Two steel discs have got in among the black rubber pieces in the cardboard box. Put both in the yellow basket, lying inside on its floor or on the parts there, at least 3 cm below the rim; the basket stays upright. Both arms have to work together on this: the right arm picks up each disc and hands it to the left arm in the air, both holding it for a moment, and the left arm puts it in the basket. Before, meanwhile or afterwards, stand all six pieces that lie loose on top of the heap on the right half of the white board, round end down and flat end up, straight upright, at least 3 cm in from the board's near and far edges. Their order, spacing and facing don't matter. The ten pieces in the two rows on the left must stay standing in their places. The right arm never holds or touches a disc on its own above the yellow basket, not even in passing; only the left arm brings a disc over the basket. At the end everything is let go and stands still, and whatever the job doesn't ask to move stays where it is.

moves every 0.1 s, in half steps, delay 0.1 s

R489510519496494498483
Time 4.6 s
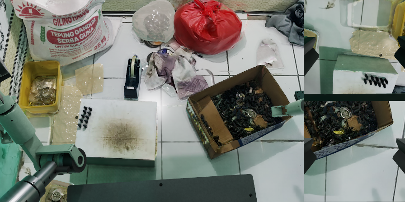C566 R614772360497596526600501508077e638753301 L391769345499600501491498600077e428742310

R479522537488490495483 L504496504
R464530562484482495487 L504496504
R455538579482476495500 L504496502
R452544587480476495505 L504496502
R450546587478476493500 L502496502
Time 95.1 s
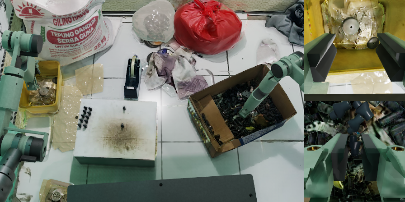C566 R596831381492599494572510569014e652728329 L389801404492599511496489599045e399734319

R500500500500500500495
R500500500500500500495
R500500500500500500495
R500500500500500500495
R500490502500500500507
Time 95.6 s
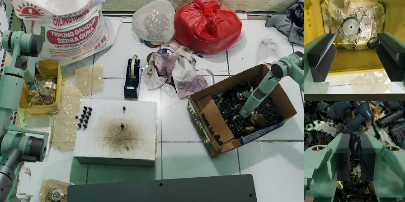C566 R596831381492599494571510569010e652728329 L389801404492599511496489599045e399734319

R502478502
R502476502
R502476502
R500486502
R502494502
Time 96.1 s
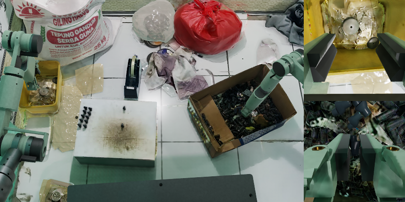C566 R597827381492600494571510570010e654727330 L389801404492599511496489599045e399734319

hold
hold
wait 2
R498476502500498500500
R498454502502496500500
R492420505504482498500
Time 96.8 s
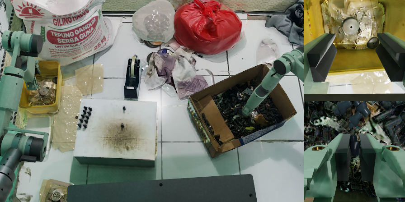C566 R597824381492600494571510570010e654725331 L389801404492599511496489599045e399734319

R484396505506470494500
R473382508508464497500
R472378506508462497500e494468526
R457388487512464507500e506482506
R442400468511464519500
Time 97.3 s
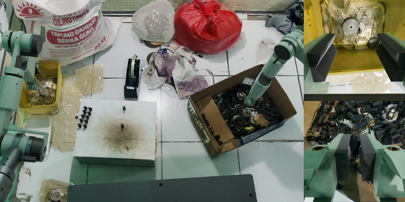C566 R590795381495600499548504588010e657717335 L389801404492599511496489599045e399734319

R428428445512470533500
R417454428511478543500
R418480414509484549500e562544420
R414490414511488551500e561550406
R416498410511488551500
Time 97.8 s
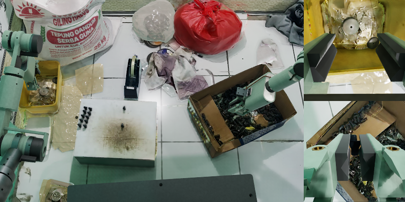C566 R569781365460591505525505597010e668721324 L389801404492599511496489599045e399734319

R414496410511488551500
R407502418511492551500
R403506423511494551500
R396516435511496551500
R390524444509496551500
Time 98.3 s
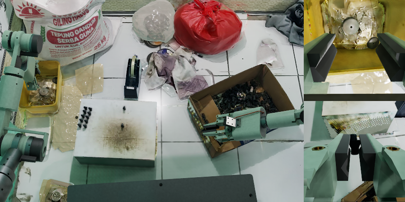C566 R544780344422562509512502599010e675735298 L389801404492599511496489599045e399734319

R386536462507498547500
R385542478503500542500
R384548492499502538500
R386550502498502536500
R391548507498500532500
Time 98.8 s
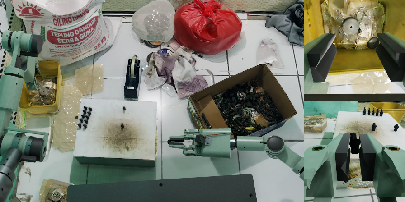C566 R514791339404527511510497599010e653756279 L389801404492599511496489599045e399734319

R397546507498500530500
R432540503499500520500
R464534500497500510500
R488528501
R496522502
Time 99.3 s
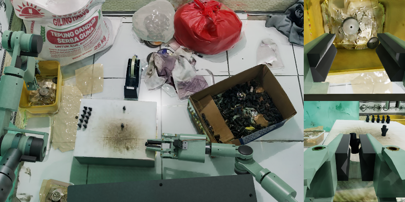C566 R497803340401510510510499599009e625765274 L389801404492599511496489599045e399734319

R500510500
hold
R498500500500500500518
R500500500500500500518
R500500500500500500515
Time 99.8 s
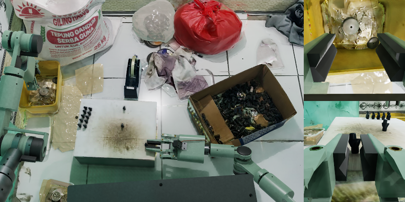C566 R497805340401510510510500599017e623765275 L389801404492599511496489599045e399734319

R500500500500500500505
hold
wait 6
R522492498498500494500
R542482497499502488500
R571466493499500480500
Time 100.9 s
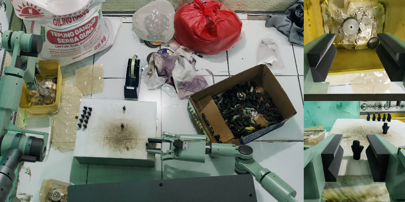C566 R499802340401512510510500599026e628764275 L389801404492599511496489599045e399734319

R589452488498500474500
R603444491502500470500
R607440489502498468500
R612444504509496462500
R613450516517492459500
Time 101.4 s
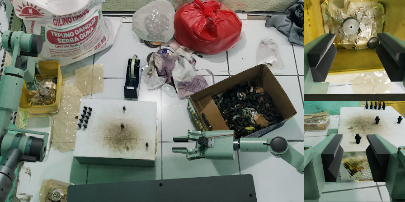C566 R523789336407536509510502599026e661751281 L389801404492599511496489599045e399734319

R604464533525486458500
R593478544527482456500
R581486552529478458500
R572492555529474458500
R564498557527470460500
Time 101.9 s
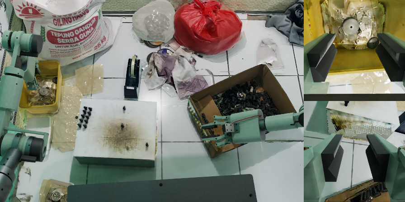C566 R547782345426567508492479597026e677730302 L389801404492599511496489599045e399734319

R558500558525468464500
R554502558523468463500
R554506560523466463500
R552506560518464465495
R550506560516464467495
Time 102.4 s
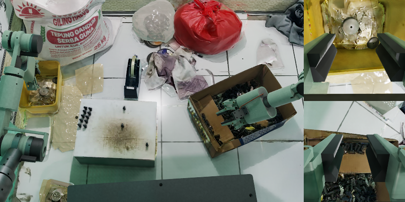C566 R563783359451587505453469582025e673719321 L389801404492599511496489599045e399734319

R548506559514462467495
R550508558510462465494
R550514558508460464494
R550520560506460466494
R550548556504464470500e446514524
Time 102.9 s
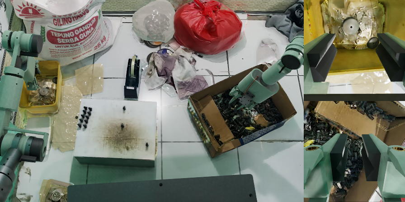C566 R577787375480598503418482555015e662713335 L389801404492599511496489599045e399734319

R551574550502466472500e445534510
R536602525499480482500
R521616509500494494500
R514612499
R510600499e478556468
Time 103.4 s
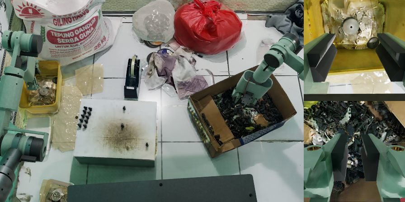C566 R587810384496600502407495537014e652720336 L389801404492599511496489599045e399734319

R502574498e476548474
R498554496
R498534498
R498522500
R500510500
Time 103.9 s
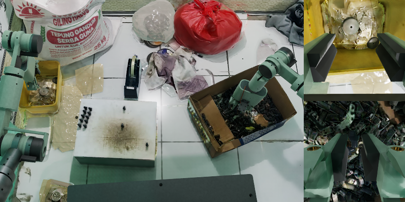C566 R588825384495600502407495537014e648728332 L389801404492599511496489599045e399734319

hold
hold
hold
R500510500
R500520500
R500520498
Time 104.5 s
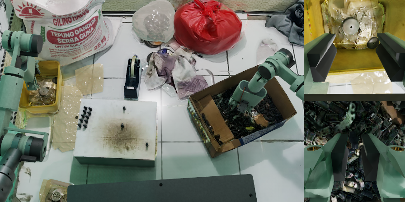C566 R588827384495600502407495537014e648729332 L389801404492599511496489599045e399734319

R500514500
R498512500
R498512500e488514493
R500508500e492512493
hold
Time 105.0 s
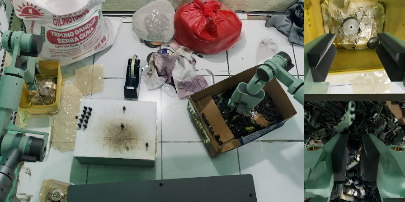C566 R587830384495600503407495537014e646731330 L389801404492599511496489599045e399734319

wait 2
R500500496
R500500496
R500500498500500500495
R500500498498500500495
R500500498498500500495
R500500500500500500495
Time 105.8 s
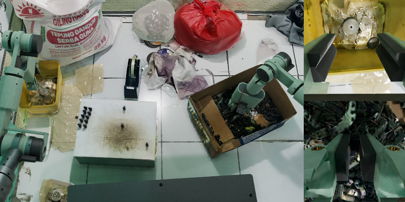C566 R588830384495600503407495537010e646731330 L389801404492599511496489599045e399734319

R500500500500500500495
R500500500500500500495
R500500500500500500507
R500490500
R500480500
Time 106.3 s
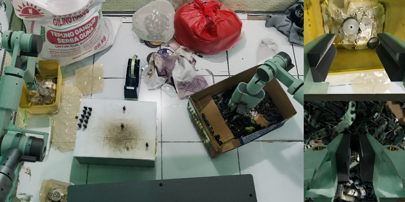C566 R588830384496600502407495537009e646731330 L389801404492599511496489599045e399734319

R502476500
R502476500
R502486500
R500496500
hold
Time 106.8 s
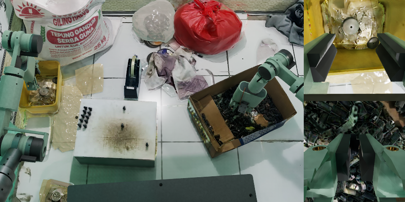C566 R588827383496600502407495537009e648729331 L389801404492599511496489599045e399734319

hold
Re509476517
Re516452533
R502496506e515442539
R502496506e508460527
R500496504
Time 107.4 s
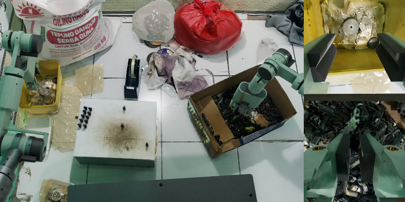C566 R588827383496600501407496537009e650722336 L389801404492599511496489599045e399734319

hold
hold
hold
R500476502500504500500
R498450502
R488414505500518498500
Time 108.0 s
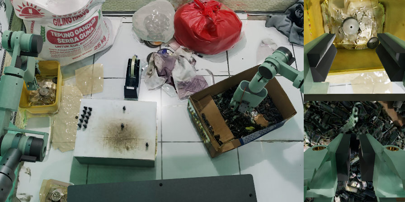C566 R588823383496600501408496538009e651719338 L389801404492599511496489599045e399734319

R480392507498534496500e489494509
R471380508500538500500e483500507
R470380500500542502500
R461398491503546508500
R449418484509548517500e503516488
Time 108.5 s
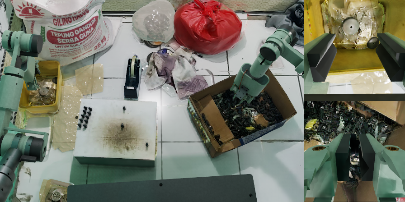C566 R582798383497600501423497564009e649715341 L389801404492599511496489599045e399734319

R448446474508546525500e512540467
R448464468508544529500
R448478464506542530500
R446486464506542532500
R447494460506540534500
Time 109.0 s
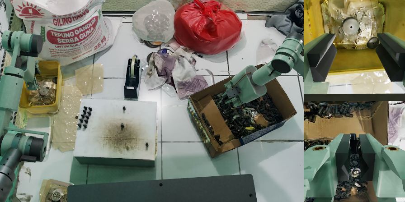C566 R566782376475596514465477591009e654723332 L389801404492599511496489599045e399734319

R447496460504538536500
R447500460501538540500
R445500460499536542500
R445502460497534542500
R440502464497534542500
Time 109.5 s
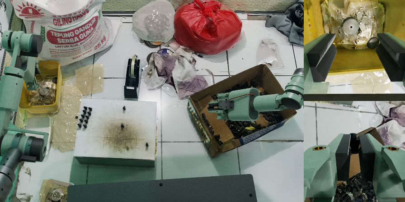C566 R553781367453583528506471596009e661735316 L389801404492599511496489599045e399734319

R434506467495530546500
R432508469495526548500
R425514477495524550500e472564380
R417520484495522550500e458560383
R406532502497516550500
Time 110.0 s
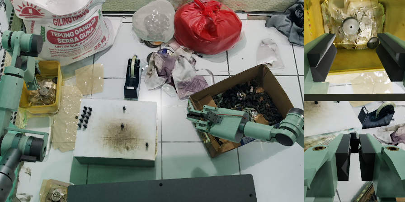C566 R532782360429556542544488589009e658751289 L389801404492599511496489599045e399734319

R397540517503512550500
R397548537507508543500
R400554553514502533500
R409548564516500527500
R415548566518500525500
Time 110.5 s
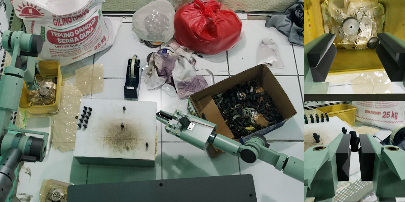C566 R506795367417524550552503586009e647754295 L389801404492599511496489599045e399734319

R437536540517498517500
R461534511510498507500
R484528501
R498522502
R498510500
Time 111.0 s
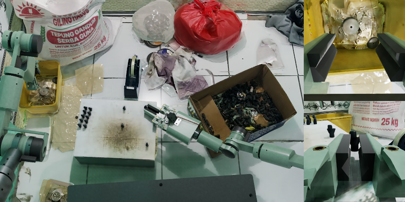C566 R496804376415510552552502585009e630752311 L389801404492599511496489599045e399734319

Re497506490
R500500498500500500519e501506490
R502502498502500500519
R500502500500500500515
hold
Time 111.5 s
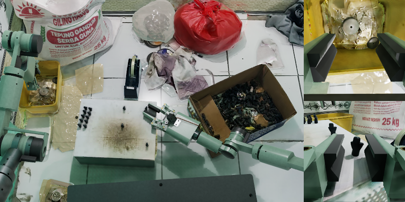C566 R496805375415510552552501585024e629753310 L389801404492599511496489599045e399734319

hold
hold
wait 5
R519490489498500496500
R538480479495500490500
R562466466489500483500
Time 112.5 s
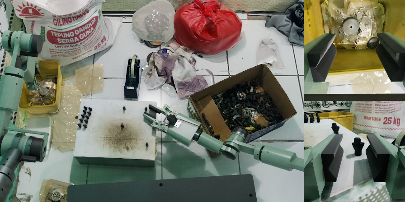C566 R497803373415513551552501586026e633753307 L389801404492599511496489599045e399734319

R577452457485500479500
R589444452484500477500
R594440448484502475500
R603444457484500467500
R608450467487496459500e546482471
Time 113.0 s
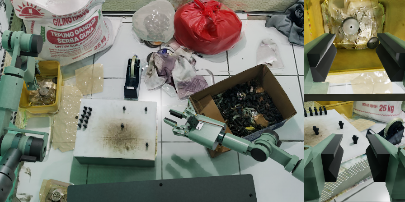C566 R515790363419533548552501586026e653755286 L389801404492599511496489599045e399734319

R607460495493492453500e551460552
R605476513498486448500
R598484529497482450500
R590488536497480452500
R583496544497478452500
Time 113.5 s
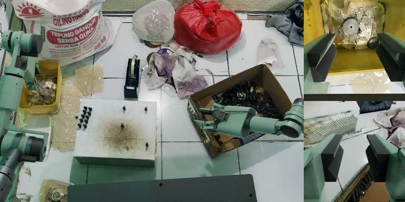C566 R544783361439571536538487591026e662744299 L389801404492599511496489599045e399734319

R579500547495474454500
R579502549493472455495
R577504551493472455495
R575506551491472457495
R573506551489470459494
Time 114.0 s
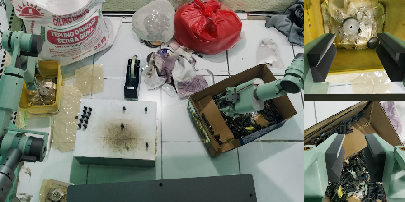C566 R566785373469593519506482598021e658729324 L389801404492599511496489599045e399734319

R575514551485468461494
R575522551483468461494
R569552545484474467500
R562580536486478473500e449510515
R543604519491488485500e465538490
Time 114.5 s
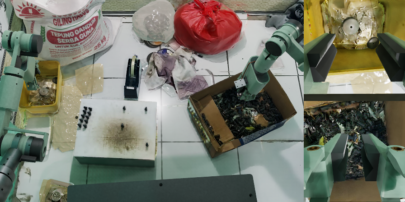C566 R586794386499600501474498597014e648719338 L389801404492599511496489599045e399734319

R520616505
R514610499
R510598497
R504572496
R502552496
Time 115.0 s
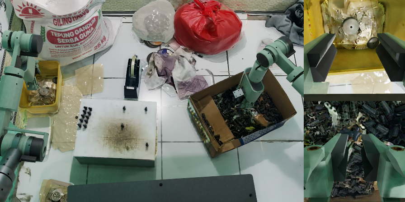C566 R591820387503600499472502596014e642728334 L389801404492599511496489599045e399734319

R500532500
R500522500
R500512500
hold
hold
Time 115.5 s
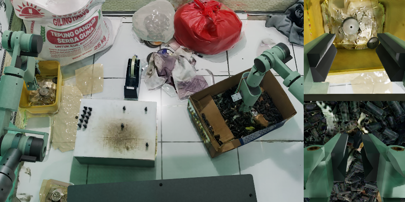C566 R591827387503600499472502596014e640731333 L389801404492599511496489599045e399734319

hold
R500506502496504498500
R500512504492508497500
R498514504494508500500
R498514502496504500500
R498508500
